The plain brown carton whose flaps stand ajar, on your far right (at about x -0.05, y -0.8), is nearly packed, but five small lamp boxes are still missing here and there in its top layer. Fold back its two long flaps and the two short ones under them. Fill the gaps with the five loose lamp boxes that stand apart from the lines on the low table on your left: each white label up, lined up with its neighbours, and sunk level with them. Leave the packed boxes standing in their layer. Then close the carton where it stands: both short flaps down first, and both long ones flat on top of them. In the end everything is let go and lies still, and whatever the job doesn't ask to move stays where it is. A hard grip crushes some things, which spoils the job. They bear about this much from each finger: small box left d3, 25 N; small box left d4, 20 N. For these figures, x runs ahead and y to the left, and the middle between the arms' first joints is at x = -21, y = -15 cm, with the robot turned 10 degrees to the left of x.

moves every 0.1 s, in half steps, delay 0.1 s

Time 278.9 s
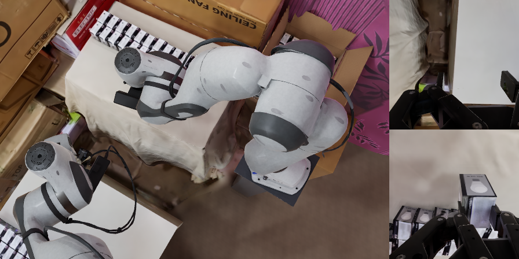C577 R464808352505599514405501532032e546673302 L413798276499600497456496410073e470676189

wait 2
R530496502496502501500
R558492502494502502500
R574486502493502503500
R568488499493502503500
R566492499491500505500
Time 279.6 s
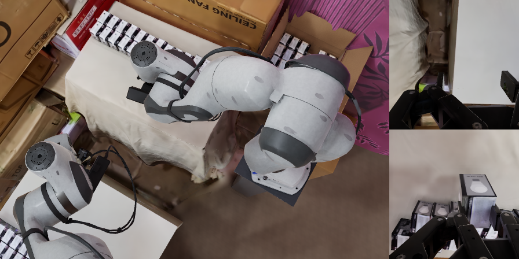C577 R476806353505599510406501534032e552672294 L413798276499600497456496410073e470676189

R567492503491500505500
R567490500493502503500
R566488499493502503500
R566488499493502503500
R567490500491502505500
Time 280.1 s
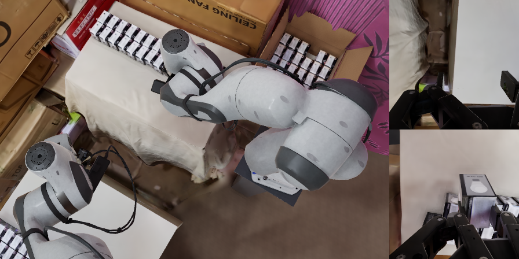C577 R493803354503600503407502536032e561672283 L413798276499600497456496410073e470676189

R564490500491500505500
R564490500491500505500
R567490500493502503500
R565488501493502503500
R567490503493502503500
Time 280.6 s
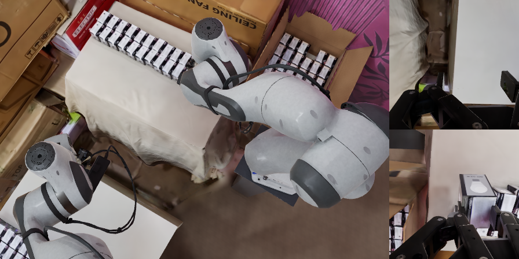C577 R511801354501600496408502538032e569674274 L413798276499600497456496410073e470676189

R565492504493500503500
R567494507493500503500
R567494507493502503500
R567496510493502503500
R566498509493500503500
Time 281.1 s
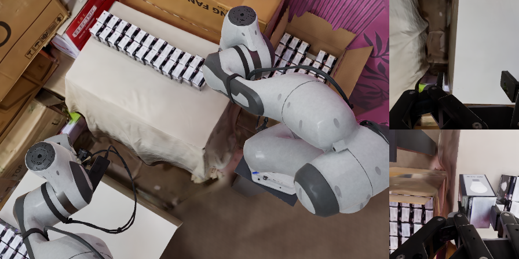C577 R529799356498599489408503540032e573676267 L413798276499600497456496410073e470676189

R566500511493500503500
R565500514494502502500
R563504518
R562510520496500501500
R560516521498502501500
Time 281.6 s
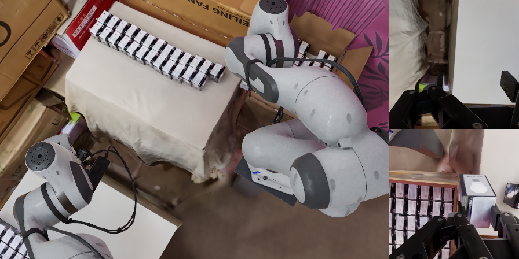C577 R547799360497599484409504541032e571676268 L413798276499600497456496410073e470676189

R560518524
R557522523504502499500
R557526526506502498500
R557528526507500497500
R558530525509502498500
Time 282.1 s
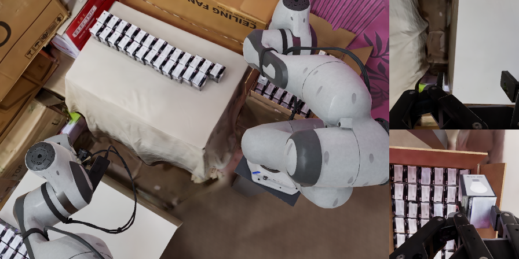C577 R563804366498599487410504544032e569673275 L413798276499600497456496410073e470676189

R558528525509502498500
R558528525506500498500
R555530527507502497500
R555530533509502498500
R553530531509500498500
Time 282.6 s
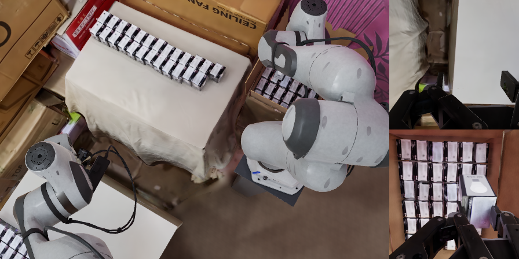C577 R578812373501600494411503546032e568671286 L413798276499600497456496410073e470676189

R555528533507500497500
R553530537509500495500
R550532537511500494500
R550532540511500494500
R548530541511500494500
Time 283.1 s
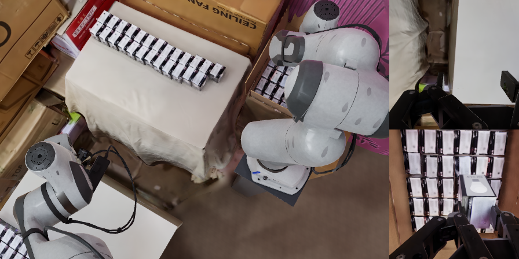C577 R592819382505600502412503547032e570671302 L413798276499600497456496410073e470676189

R549530542509500495500
R548532541511502494500
R548532544511502494500
R547532542511500494500
R547530542511500494500
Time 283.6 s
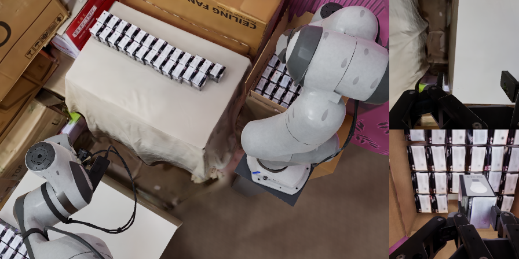C577 R604827393510599511413503548032e572675320 L413798276499600497456496410073e470676189

R547530542511500494500
R526520523
R521522519
R516524520504500499500
R523530522
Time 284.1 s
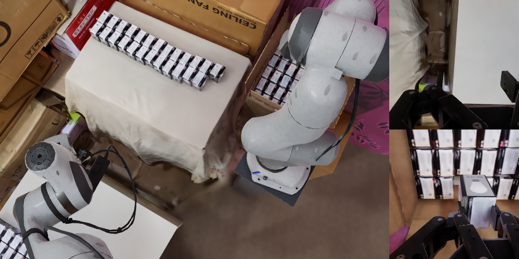C577 R612833400513598517413503549032e575680332 L413798276499600497456496410073e470676189

R516532513
R508520509
R506516508
R507516505
R505516506502500499500
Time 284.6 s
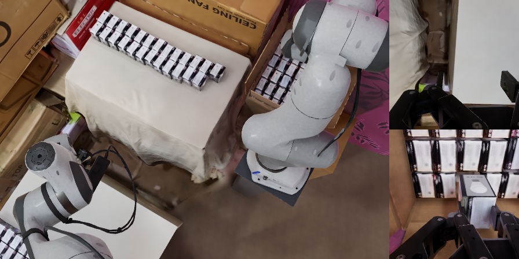C577 R615840403514597518413503549032e579685340 L413798276499600497456496410073e470676189

R505514506
R505514503
R507512505
R505508503
R501504502
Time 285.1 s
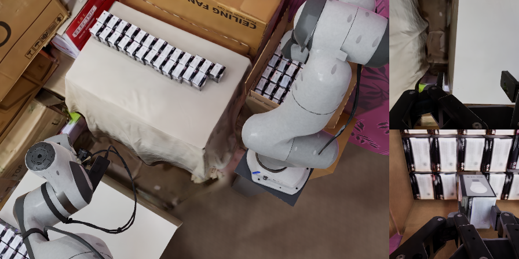C577 R616843404514597519413503549032e580688343 L413798276499600497456496410073e470676189

hold
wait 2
R504506502
R507514505
R505520506
R504522505
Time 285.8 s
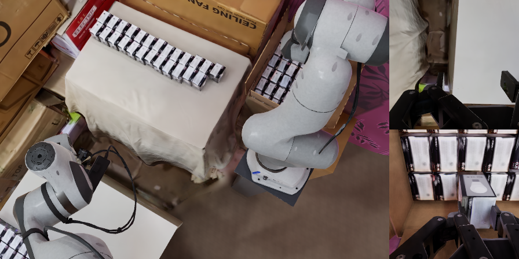C577 R617845405514597519413503549032e581689344 L413798276499600497456496410073e470676189

R503524503
R504528502
R503520503
R501516502
R501514502
